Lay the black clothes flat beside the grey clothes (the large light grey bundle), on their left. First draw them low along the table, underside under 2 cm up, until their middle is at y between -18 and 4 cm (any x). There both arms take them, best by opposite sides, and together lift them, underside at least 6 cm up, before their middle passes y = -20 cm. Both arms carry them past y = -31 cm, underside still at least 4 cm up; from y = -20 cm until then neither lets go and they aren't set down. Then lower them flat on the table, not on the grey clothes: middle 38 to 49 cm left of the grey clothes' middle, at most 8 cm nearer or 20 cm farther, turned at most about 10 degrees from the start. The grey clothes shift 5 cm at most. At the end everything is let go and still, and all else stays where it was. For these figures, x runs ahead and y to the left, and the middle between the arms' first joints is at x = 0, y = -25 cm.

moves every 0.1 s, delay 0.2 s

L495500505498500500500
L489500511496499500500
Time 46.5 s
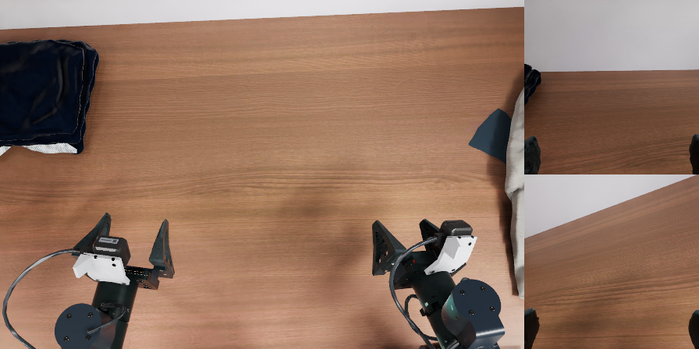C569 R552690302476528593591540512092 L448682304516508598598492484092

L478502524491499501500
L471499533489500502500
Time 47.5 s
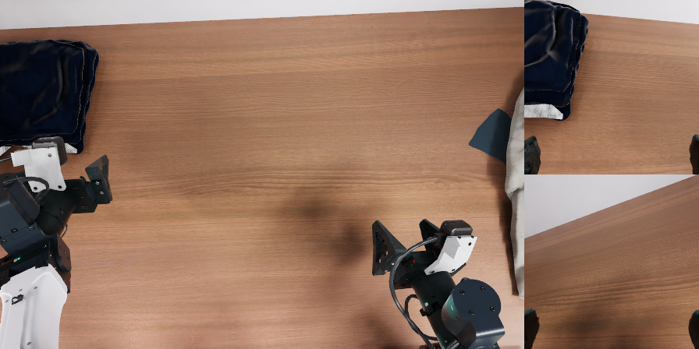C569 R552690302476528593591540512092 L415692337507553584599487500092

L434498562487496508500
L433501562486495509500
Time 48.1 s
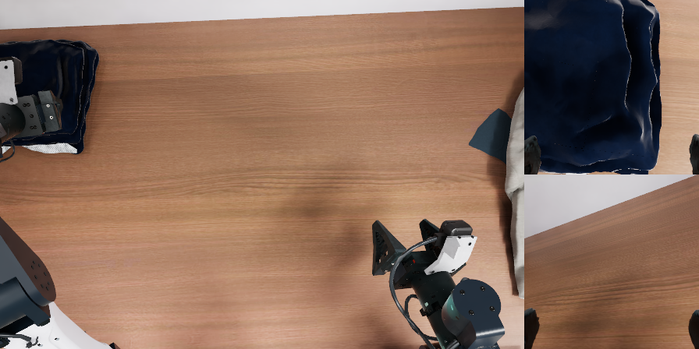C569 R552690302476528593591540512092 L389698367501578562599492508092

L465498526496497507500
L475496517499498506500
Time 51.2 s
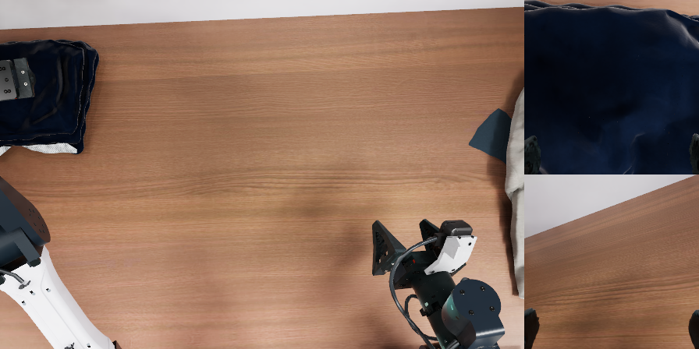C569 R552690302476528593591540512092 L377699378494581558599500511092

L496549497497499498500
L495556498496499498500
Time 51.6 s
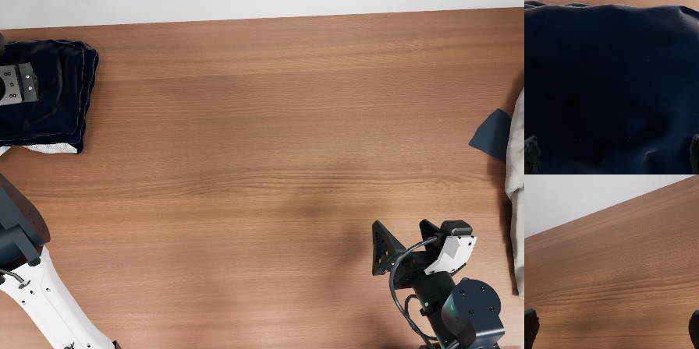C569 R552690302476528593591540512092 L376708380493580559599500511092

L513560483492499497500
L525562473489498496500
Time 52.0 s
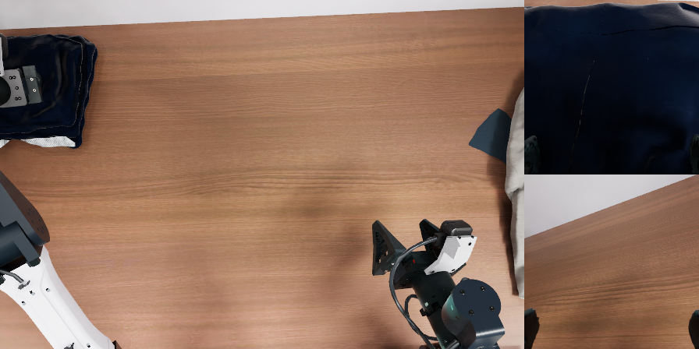C569 R552690302476528593591540512092 L375708383491572568599502510092

L577557449483499494500
L585555449483500493500
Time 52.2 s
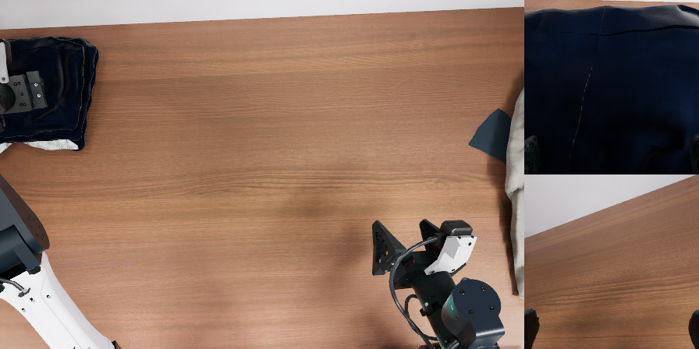C569 R552690302476528593591540512092 L383710377488572568599504513092

L588552449484501493500
L588551449484501494500
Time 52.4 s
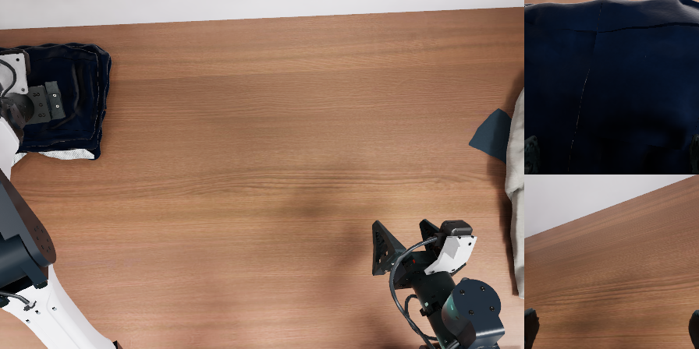C569 R552690302476528593591540512092 L391710373488573568599504513092

L587550447484501494500
L585549445484501494500
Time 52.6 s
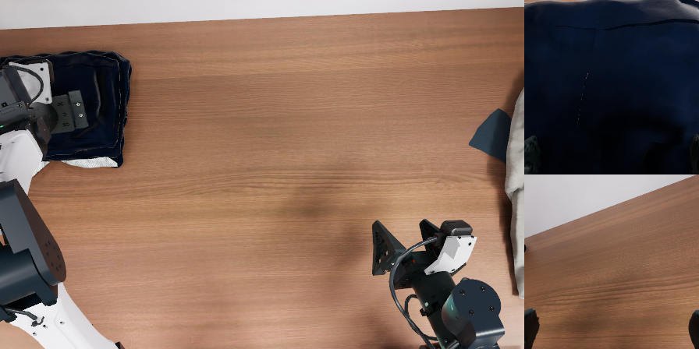C569 R552690302476528593591540512092 L405710367489573568599503513092

L584548444484501495500
R499500501 L582547443484501496500
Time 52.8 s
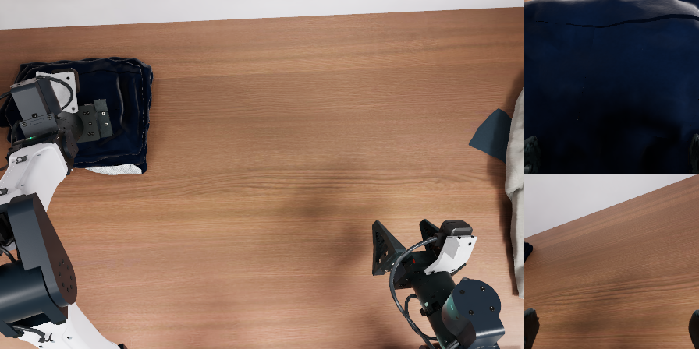C569 R552690302476528593591540512092 L417710362490573568599502513092

R493500503497499501500 L581546442484501496500
R488500506495498502500 L578545441484501497500
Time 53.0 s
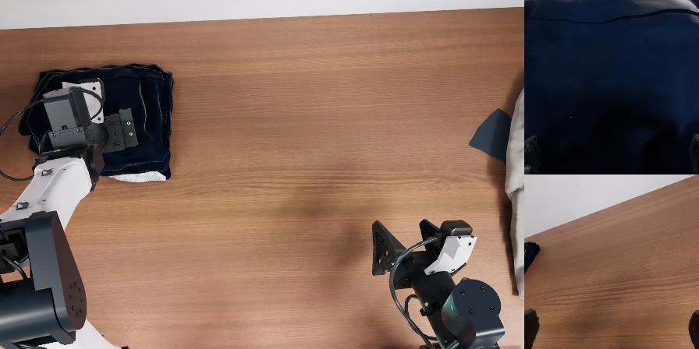C569 R552690302476528593591540512092 L427711358490573568599501513092

R481498512491498503495 L575543441485500497500
R477491516490499504495 L572541440485500498500
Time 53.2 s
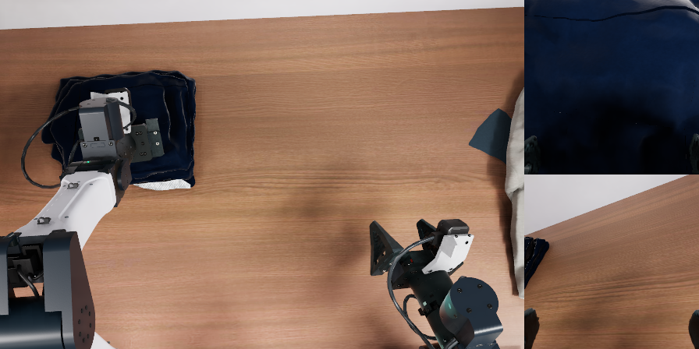C569 R549692303472532591591540513092 L439711353491573568599500512092

R472486519488499505494 L561530444485500498500
R470482522489499507500 L549519448485500499500
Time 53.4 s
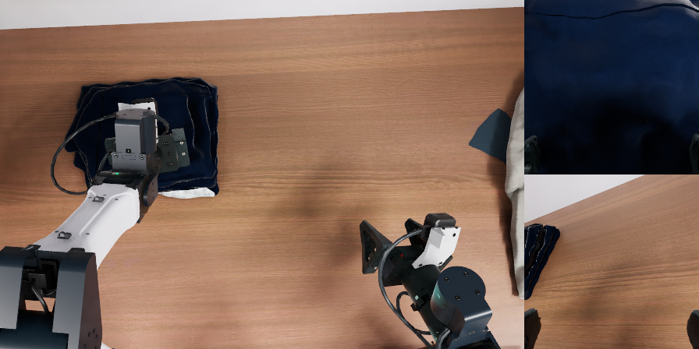C569 R544695304469540586590542513087 L451711348492573568599499512092

R468483524489499508495 L529499459486500499500
R465485525488499508500 L516479470490500499500
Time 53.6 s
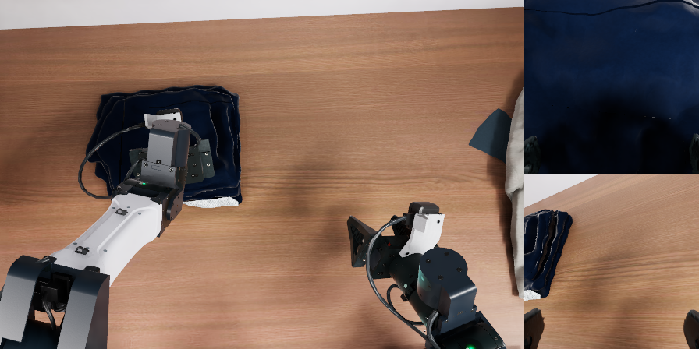C569 R539695307466548581589544511084 L460711341493576564599499512092

R462486525488498509494 L497465485493502495500
R460486526488497510500 L487452501499504489500
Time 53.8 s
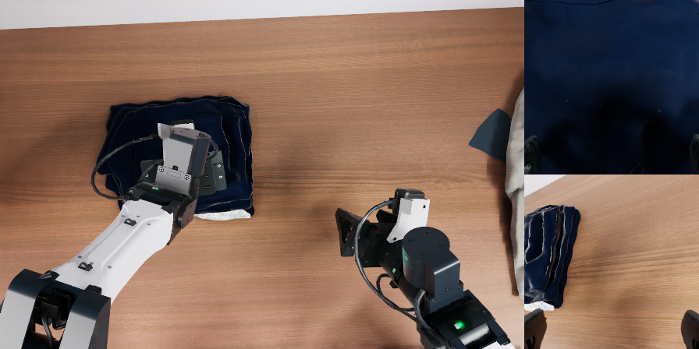C569 R534696310464555575588547508081 L461711333491583555599503512092

R458488525488496510495 L469451514502506480488
R455488524488494511500 L456460515501510475488
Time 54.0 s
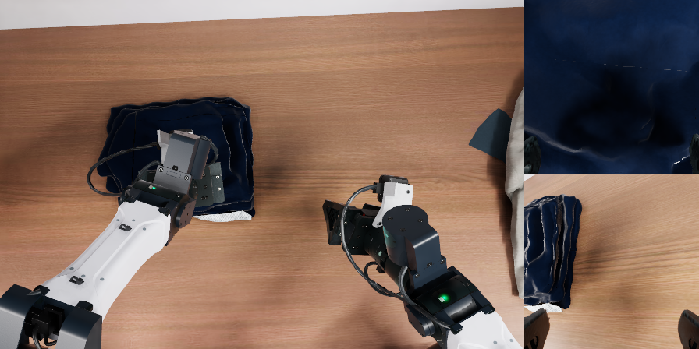C569 R529698314463562569587549503077 L459707330494587549599501512092

R454491523487494511494 L449476510498515471485
R454495522486493511500 L451483509498520468490
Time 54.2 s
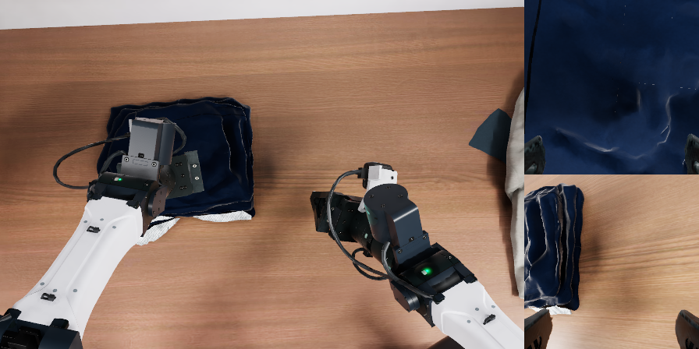C569 R523698318459566563585552501074 L448702332501588548598490515081

R454497521485493510495 L453492512499522466489
R454499520485493510500 L454498514502523466493
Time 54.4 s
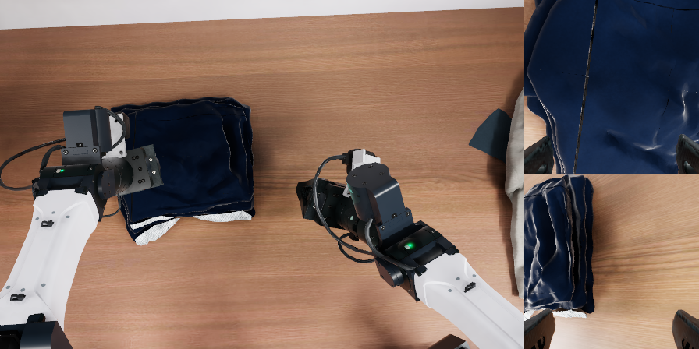C569 R515700322455571554583556497069 L433701331520589540595472514070

R458497517488494510495 L459502516506521470500
R464496514490494509500 L460505518510519474500
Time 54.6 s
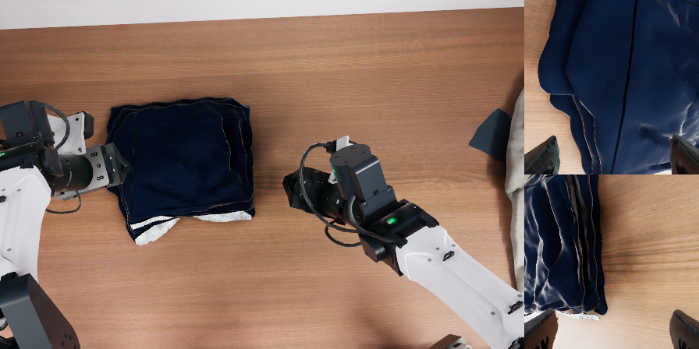C569 R509702325451574546581558494066 L423704331539587531589456512066

R473493510494495507500 L470503518512515481500
R479491508497496506500 L476503517512512487500
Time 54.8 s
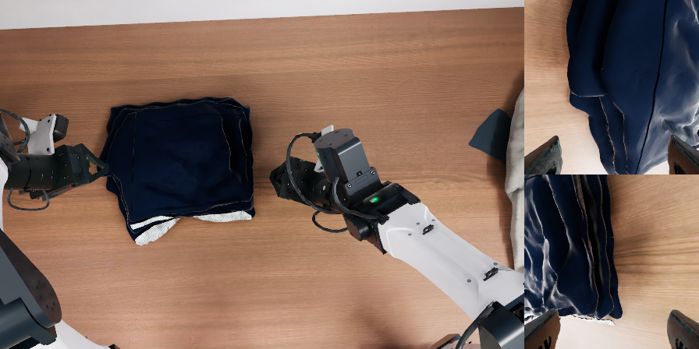C569 R506703327449575541580559492064 L418706332551582528583446508065

R485490505499498505500 L488497514511509493500
R489490504500498504500 L494493513510506496500
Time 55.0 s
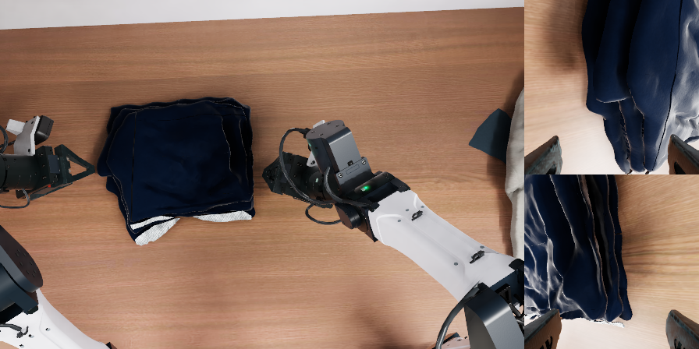C569 R504704328446575538579561492064 L413709333559576526579438503065

R491490504501498503500 L498492510508503498500
R491490505501498503500 L498493509506501498500
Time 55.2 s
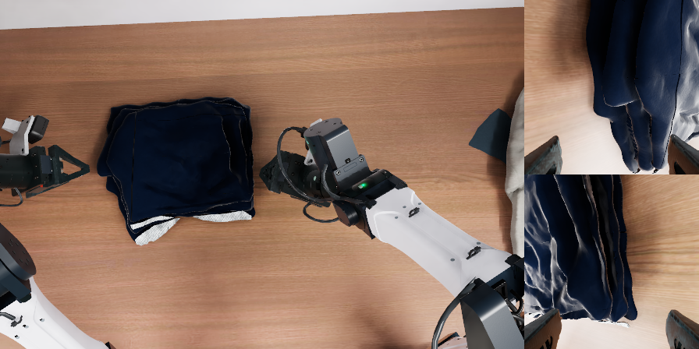C569 R503704328446575537578561491064 L412709334561575526578437498065

R492490505 L499494507505500498500
R492490505 L498494507504500498500
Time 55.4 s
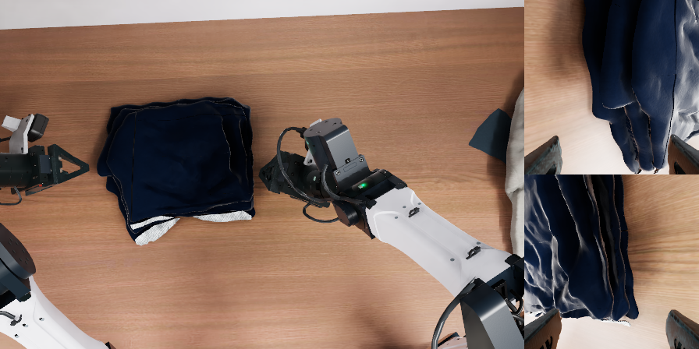C569 R503704328445575537578562491064 L412708334562574527578437496065

R492490505 L498494507504500498500
R493490506 L498495507504500498500
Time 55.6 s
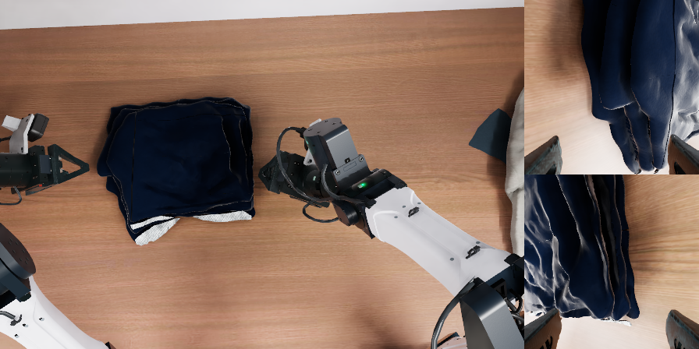C569 R503704327445575537578562491064 L412708334562574527578437496065

R493490506 L498494507504499498500
R493490506 L498494507504499498500
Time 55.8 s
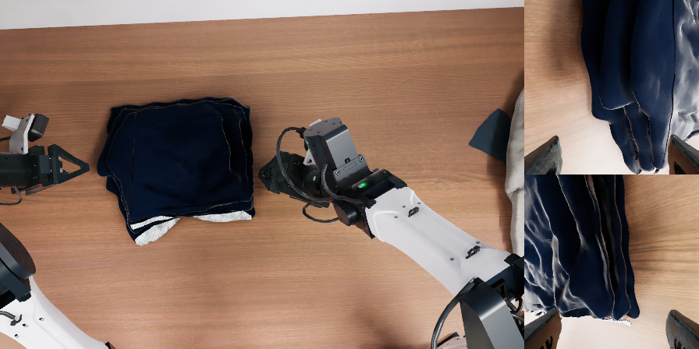C569 R503704327445575537578562491064 L412708334562574527578437495065

R493490506 L498495507504499498500
R493490506 L498495506503499498500
R494491504 L498495506503499498500
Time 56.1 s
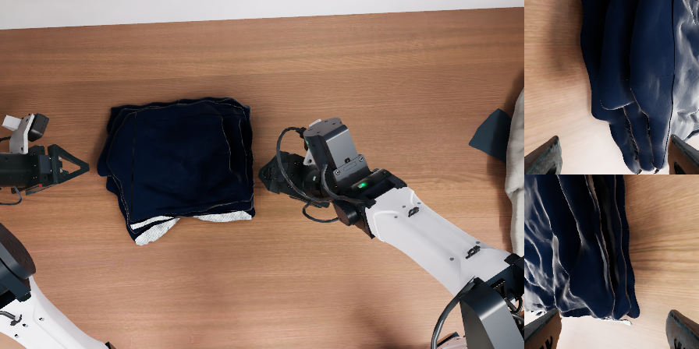C569 R502703328444575537578562491064 L412708334562574527577437495065

R496495502 L498495506503499498500
R498498500 L498495506503499498500
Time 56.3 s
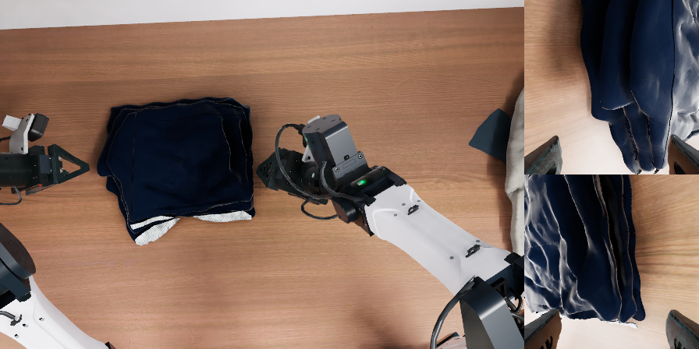C569 R501701329443573537577563493064 L412708334562574527577437495065

L498495506503499498500
L498495507504499498500
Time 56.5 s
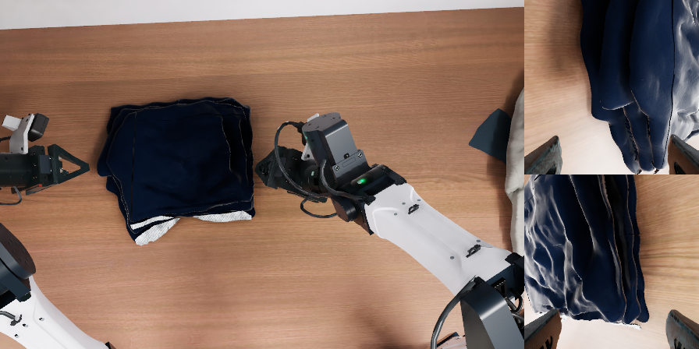C569 R501701329443573537577563493064 L412708334562574527577437495065

L498495507504499498500
L498495506503499498500
L498495505503499498500
L498495506503499498500
L498495506503499498500
L498495506503499498500
L498495506503499498500
L498495506503499498500
L498496506503499498500
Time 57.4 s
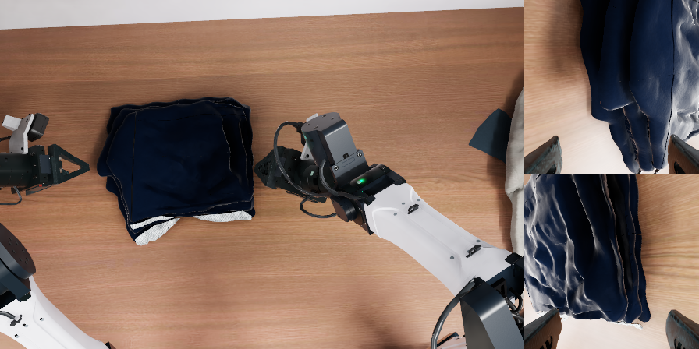C569 R501701329443573537577563493064 L412708334562574527577437495065

L498496506503500499500
L498496506503500499500
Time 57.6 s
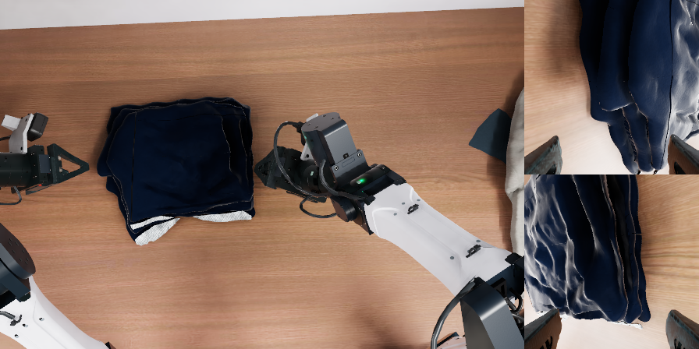C569 R501701329443573537577563493064 L412708334562573528577436495065

R497505508500499500500 L502501507503498499500
R493509515500497500500 L506506509502496499500
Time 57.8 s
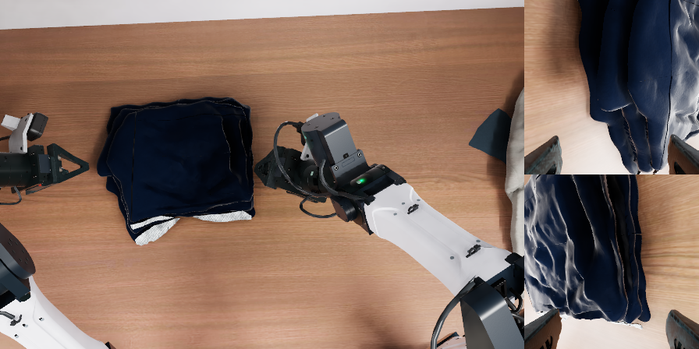C569 R501701329443573537577563493064 L412708335562573528577436495065

R487519526500494499500 L517515510501493497500
R483524533502492500500 L527522509498491496500
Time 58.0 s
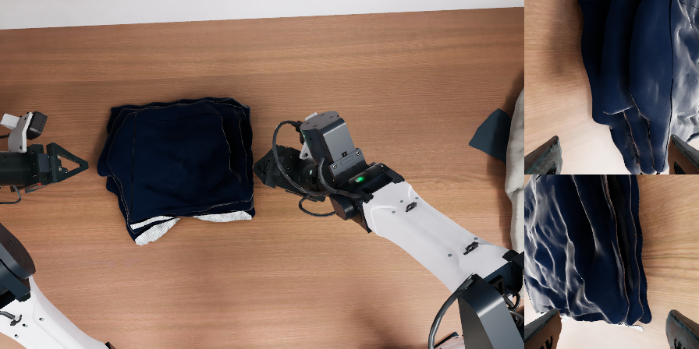C569 R499703331443574535577563492064 L411709336560573531578438493065

R481525531503493500500 L535521510497493495500
R482525525503495500500 L537515511497495495500
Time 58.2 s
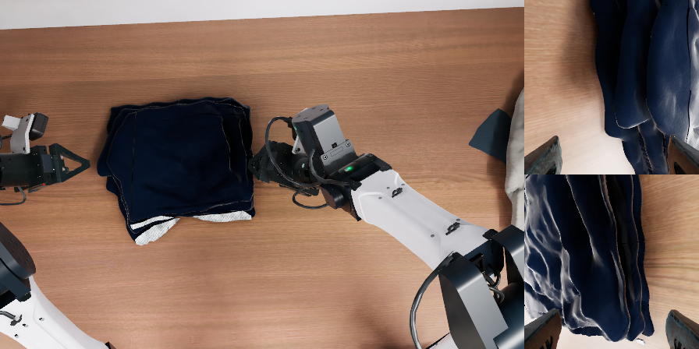C569 R495707335442575532578563495064 L412715338559573534579439496065

R486518518503497501500 L529508510498496496500
R488514513503499501500 L524505507498497496500
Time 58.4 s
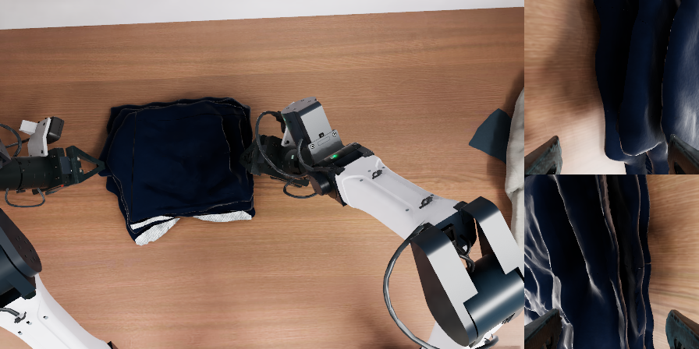C569 R492713340441575531578563497064 L418720341559573535578438498065

R493508507 L519502503498498496500
R496509502 L520501500497500496500
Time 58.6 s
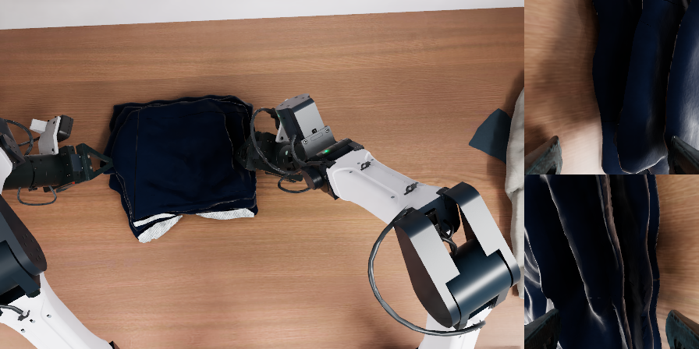C569 R491714343440573532577564498064 L419721342558573536578438500065

R498510499500499499460 L520500498497501497460
R498509498499499498460 L519500498498502497460
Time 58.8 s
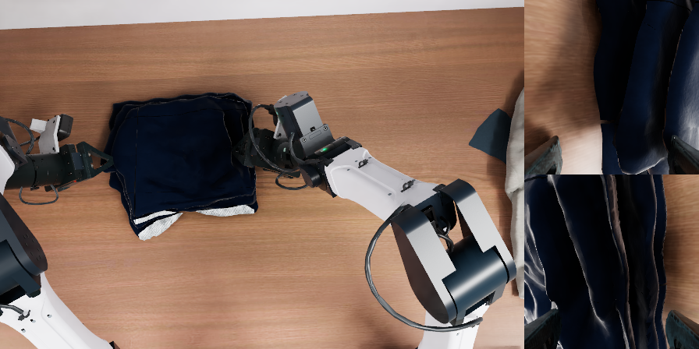C569 R490714343440573533577564499064 L419721343558573537578438501065

R502514497498500497460 L513502496498502499460
R501514494498499497475 L510508494496502500473
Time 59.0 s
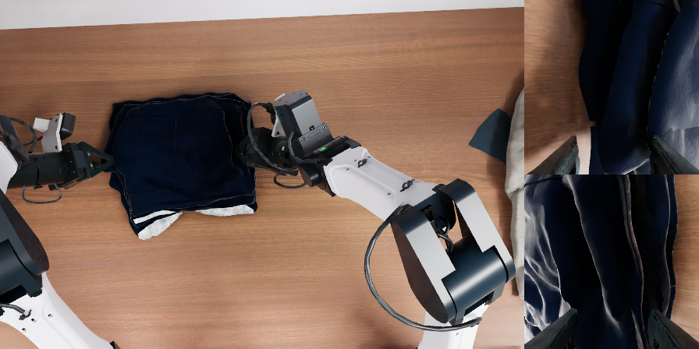C569 R490712345440572535576565499018 L421719344560570538576435501022

R497515491497498498490 L513508494496502500485
R496513490498497498492 L515508494496503500488
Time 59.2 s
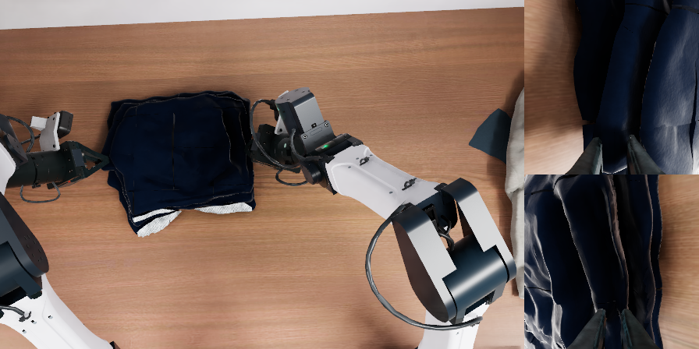C569 R491713346440572535577564499009 L420719344559571539576436501013

R496513490498497499492 L515508494496503500488
R496513490498497499492 L515508494496503500488
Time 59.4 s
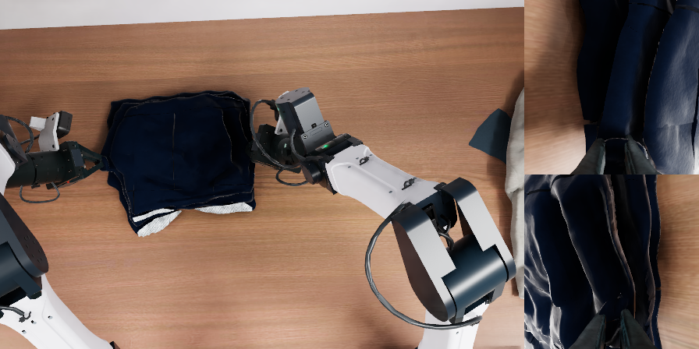C569 R491713346440572535577564499009 L420719344559571539577436501013

R495506491498497496492 L516501495496503502490
R493499491498497494492 L516494496496503504490
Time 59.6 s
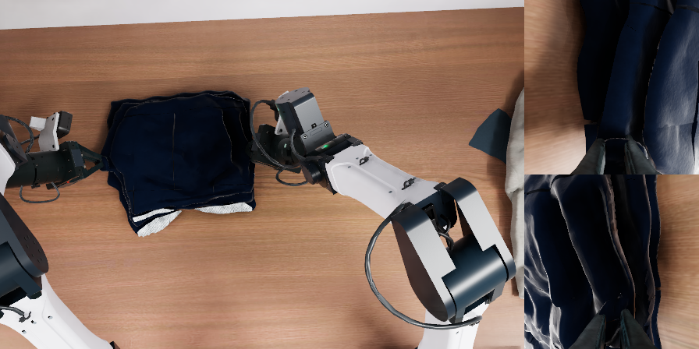C569 R491713346440572535577564499009 L420719344559571539577436501013

R490480494498497488492 L516476497496503511490
R486464496500497485492 L515459500497503516490
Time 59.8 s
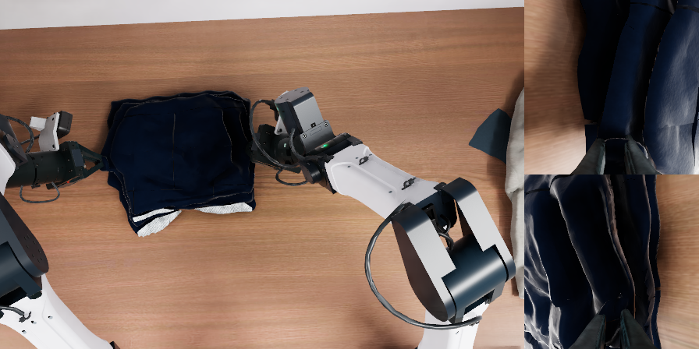C569 R491712345443575534579562497009 L420719344558572538578437501013

R484446501504496486492 L513441504499502517490
R484436506506496488492 L512426510502501516490
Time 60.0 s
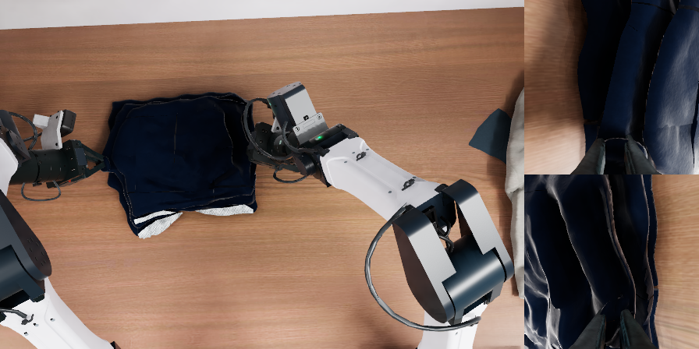C569 R491709344451582530585553494009 L421717342552578534582443504013

R491431506506496492492 L512416512505502512490
R499430507506497495492 L509413511506501509490
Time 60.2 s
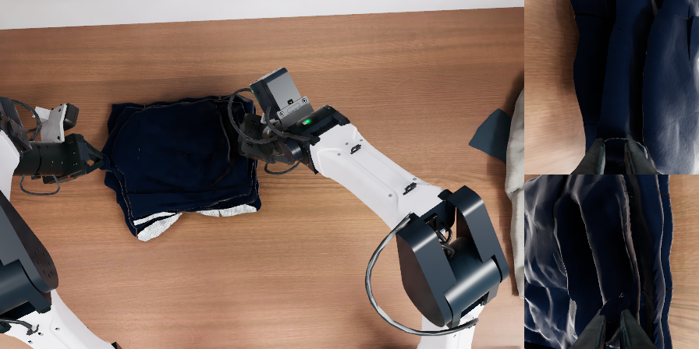C569 R488698343457585529588546495009 L423707341547583530586449505013

R506430509506499497492 L505412510507500506490
R509432511507500498492 L505411510508499504490
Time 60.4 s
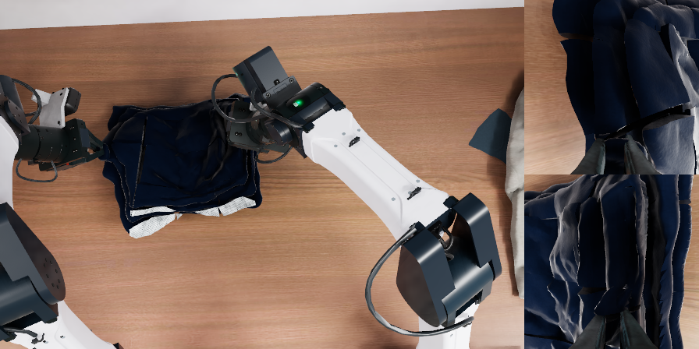C569 R486686342458587527590544498009 L426696342545585528588453503013

R508447511507501499492 L506425510508499504490
R507462510506501499492 L506443509507499503490
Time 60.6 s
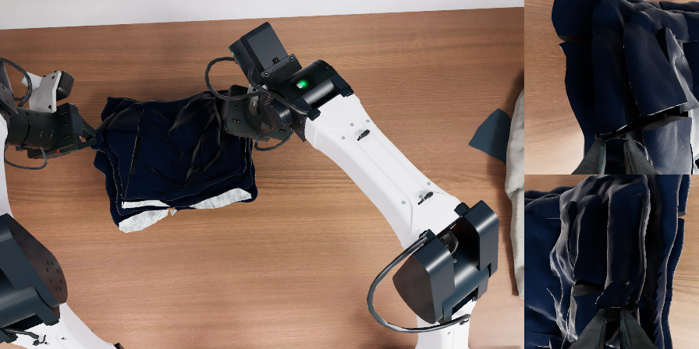C569 R487674342458587527590544499009 L426683342544586528589454503013

R507483508504501498492 L505468506505498501490
R507495508503501498492 L504484505503498500490
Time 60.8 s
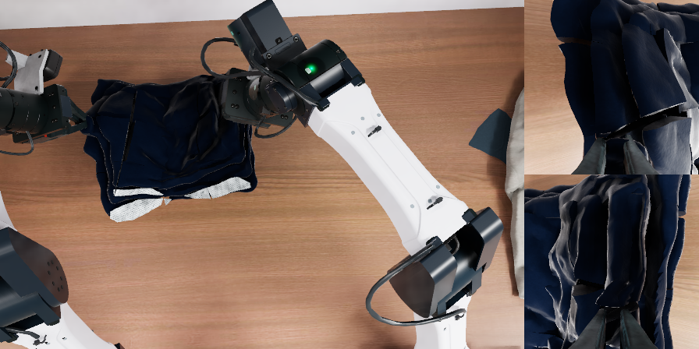C569 R487666343458586530590545500009 L426673343542585531590456501013

R507500507502501498492 L504492504
R507500507502501498492 L504492504
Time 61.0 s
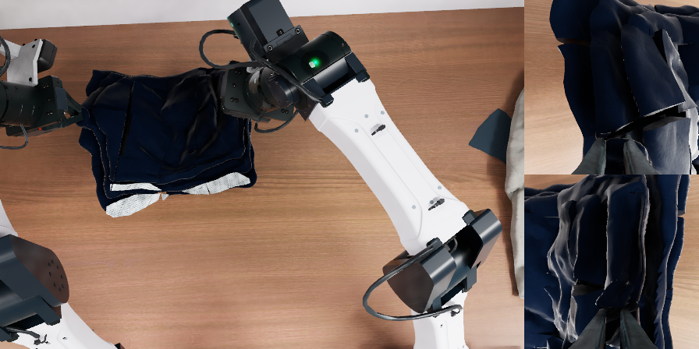C569 R486665343457585530589545500009 L426671343541585532590456501012

R507499507502501498492 L505492504
R507497507503501498492 L505492504
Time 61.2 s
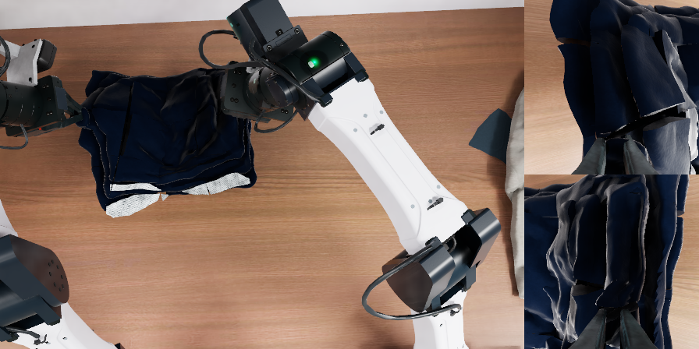C569 R486665343458586529590544500009 L426671343541585532590457501012

R507497507503501498492 L505492504
R507497507503501498492 L505492504
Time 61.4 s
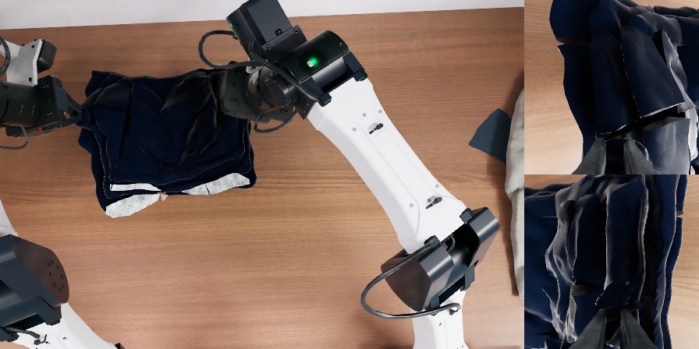C569 R486665343458586529590544500009 L426671343541585532590457502012

R507498507503501498492 L505492504
R508498507503501498492 L505492504
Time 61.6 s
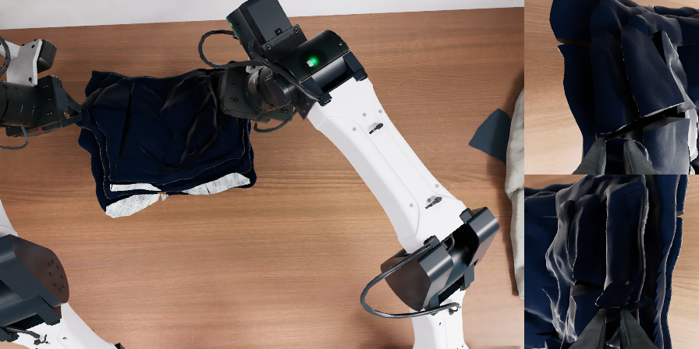C569 R486665343458586529590544500009 L426671343541585532590456502012

R508498507503501498492 L505492504
R508498507503501498492 L505492504
